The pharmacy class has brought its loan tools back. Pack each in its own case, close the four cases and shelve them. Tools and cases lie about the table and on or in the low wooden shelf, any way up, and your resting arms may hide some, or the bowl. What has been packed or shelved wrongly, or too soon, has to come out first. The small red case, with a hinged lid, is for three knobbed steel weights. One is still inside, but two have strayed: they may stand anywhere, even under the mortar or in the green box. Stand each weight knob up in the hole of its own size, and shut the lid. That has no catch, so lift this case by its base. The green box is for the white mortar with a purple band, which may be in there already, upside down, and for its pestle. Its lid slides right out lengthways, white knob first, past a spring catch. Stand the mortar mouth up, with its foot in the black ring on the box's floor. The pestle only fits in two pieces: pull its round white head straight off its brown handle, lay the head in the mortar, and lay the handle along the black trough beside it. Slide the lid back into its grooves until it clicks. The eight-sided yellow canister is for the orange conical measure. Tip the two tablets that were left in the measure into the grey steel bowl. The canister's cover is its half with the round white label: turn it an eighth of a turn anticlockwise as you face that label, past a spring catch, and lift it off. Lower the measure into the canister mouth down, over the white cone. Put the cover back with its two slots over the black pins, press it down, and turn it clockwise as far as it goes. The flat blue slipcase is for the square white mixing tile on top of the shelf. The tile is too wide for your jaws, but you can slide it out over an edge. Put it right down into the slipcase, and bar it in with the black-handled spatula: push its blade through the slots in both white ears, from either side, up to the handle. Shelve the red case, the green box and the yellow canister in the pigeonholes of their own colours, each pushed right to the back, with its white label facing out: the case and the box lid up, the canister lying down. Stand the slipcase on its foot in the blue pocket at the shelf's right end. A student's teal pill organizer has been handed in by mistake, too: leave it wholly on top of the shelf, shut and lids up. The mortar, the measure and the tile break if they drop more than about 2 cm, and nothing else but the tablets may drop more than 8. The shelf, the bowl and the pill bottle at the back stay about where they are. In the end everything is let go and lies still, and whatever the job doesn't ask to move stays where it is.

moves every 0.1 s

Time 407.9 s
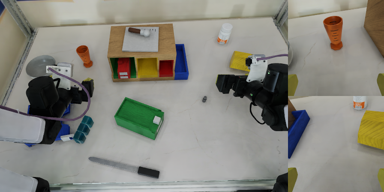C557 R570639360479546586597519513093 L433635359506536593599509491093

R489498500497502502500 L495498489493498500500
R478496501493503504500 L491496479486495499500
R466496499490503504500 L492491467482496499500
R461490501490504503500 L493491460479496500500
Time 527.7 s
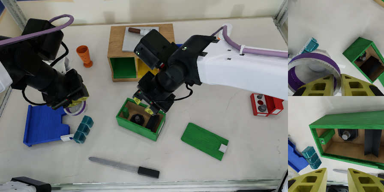C557 R492628325458591507574538445022 L450618326522595521587471539006

R500515498502490470500 L462517485479498521494
R500517498502490473500 L467514482481498518494
R502518497501491476500 L472511481484499515494
R507516495500492481500 L477508480486498512494
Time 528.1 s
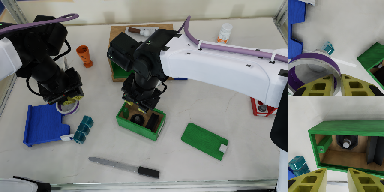C557 R488631327476597507584524451022 L445621327512599512590484541006

R508514495500494486500 L479507480487498511494
R506512495500495491500 L480507481488498510494
R503511495500496494500 L481507481488498510494
R500510495500496495500 L482506481489498509494
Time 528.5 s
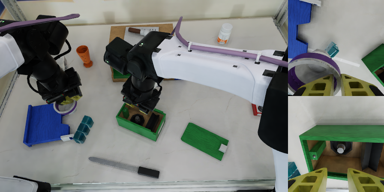C557 R489634327484599507586517453022 L444622327508599509590489541006

R500511495500496496500 L484505481489498508494
R499513495499496496500 L485505481490498508494
R499514495499496496500 L485505481490498507494
R499513495499496496500 L485505481490498507494
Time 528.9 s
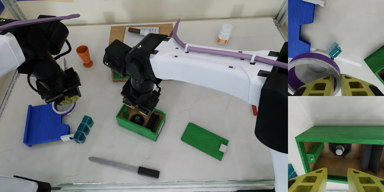C557 R489636327485599506587516453022 L443622327506600507591491541006

R499511496500496497500 L487504482491498506494
R499507496500496498500 L491503485493499505494
R499506496500496498500 L495502488495499503494
R499506496501497498500 L498501492497499501494
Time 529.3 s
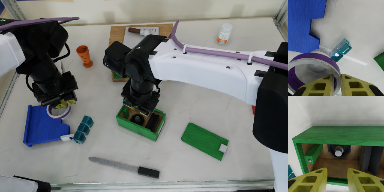C557 R489637327486599506587515453022 L440623324501600502590498543006

R499506496500497498500 L500501495
R499506496500497498500 L501501497
R500506497
R501505499
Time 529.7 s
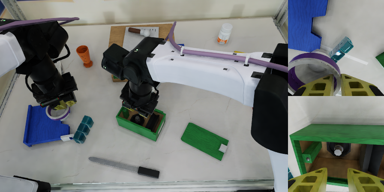C557 R489638326487599505588514455022 L439623323501600500590499543006

R501503500
hold
hold
hold
hold
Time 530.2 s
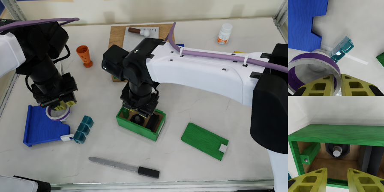C557 R489638326488599505589513456022 L439623323500600500590500543006

hold
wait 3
R499505500
R497510501
R497510501
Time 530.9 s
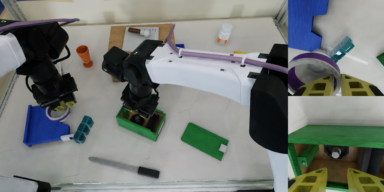C557 R489640326489599505589512456022 L439623322500600499590500544006

R496510501
R496508501
R496508500
R497506500
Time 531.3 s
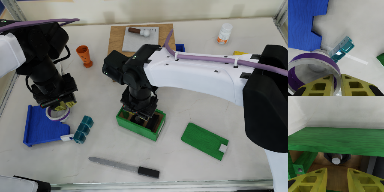C557 R489643326489599505589512456022 L439623322500600499590500544006

R497506500
R497506500
R497507500
R497506500
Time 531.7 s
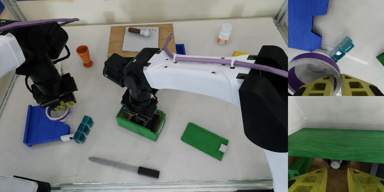C557 R489646326489599505589512456022 L439623322500600500590500544006

R497503500
R498500500
R498499500
hold
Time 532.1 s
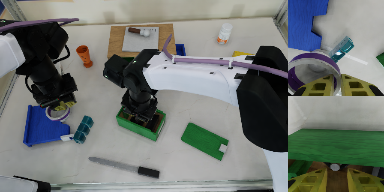C557 R488646326489599505589512456022 L439623322500600500590500544006

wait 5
R499502501
R498505501
R498506501
R499509500
R500511499
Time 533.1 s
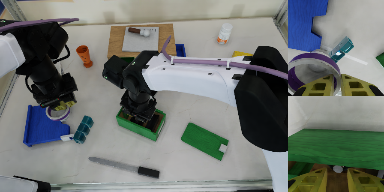C557 R487647326488599505589513456022 L439623323501600500590499544006

R500510499
R500507500
R500504500
R500502500
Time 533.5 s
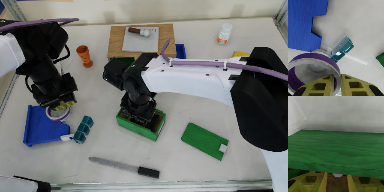C557 R487649326488599505589513456022 L439623323501600500590499544006

R501502499
R501502499
R501502499
R501502500
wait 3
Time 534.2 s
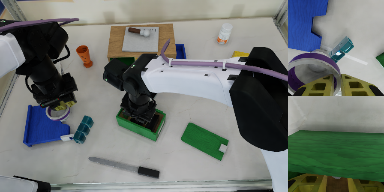C557 R487650326488599505589513456022 L439623323501600500590499544006

hold
hold
R500500500500500500478
R500500500500500500478
R500500500500500500489
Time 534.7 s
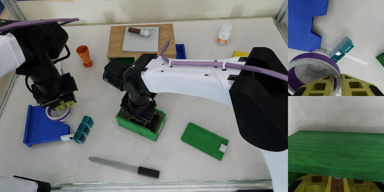C557 R487650326488599505589513456012 L439623323501600500590499544006

R500500500500499500489
R500500500500499500489
R501487500501500501490
R502474501
R502468501
R503461500
R504454500
R505449498
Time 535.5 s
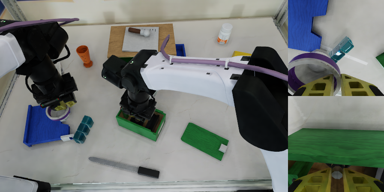C557 R488646326490599504589511456012 L439623323501600500590499544006

R506446498501502501490
R507444498501504501490
R516448500501512501490
R525454500500519500490
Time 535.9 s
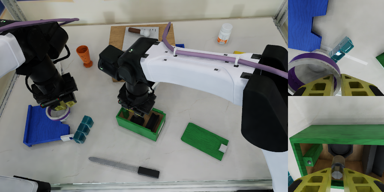C557 R488638326490599505587511451012 L439623323501600500590499544006

R539458502500522500490
R547462505500522500490
R550468507500519499490
R551472507500517499490
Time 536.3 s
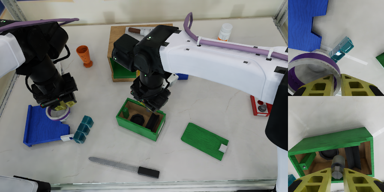C557 R497632327492600506577510437012 L439623323501600500590499544006

R550476505500515499490
R551478503500514499490
R552477504500514500490
R553477504501513500490
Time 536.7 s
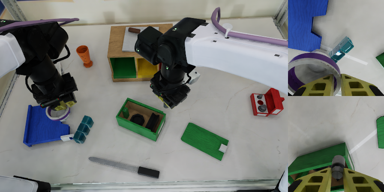C557 R511631329495600505567507427012 L439623323501600500590499544006

R551479504500512500490
R551480503500511500490
R551482503500511500490
R551484500500510500490
